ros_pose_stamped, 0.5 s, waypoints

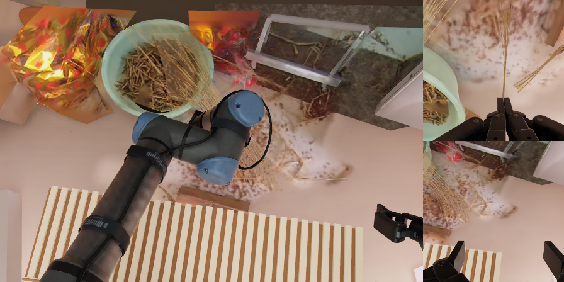R 369 -341 485, 49 1 -87, 1 -100 0, 88. L 590 78 192, 6 47 -88, -99 11 -1, 2. Camera 275 0 1135, 32 1 -95, 2 -100 0
right_pose: {position: {x: 0.3692, y: -0.3413, z: 0.4848}, orientation: {x: -0.968, y: -0.002, z: -0.252, w: 0.003}}
right_gripper: {position: 0.0876}
left_pose: {position: {x: 0.5903, y: 0.0781, z: 0.1916}, orientation: {x: -0.646, y: 0.723, z: 0.161, w: 0.186}}
left_gripper: {position: 0.0019}

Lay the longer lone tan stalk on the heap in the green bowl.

left_pose: {position: {x: 0.6184, y: 0.1065, z: 0.2354}, orientation: {x: -0.592, y: 0.768, z: 0.147, w: 0.195}}
left_gripper: {position: 0.0000}
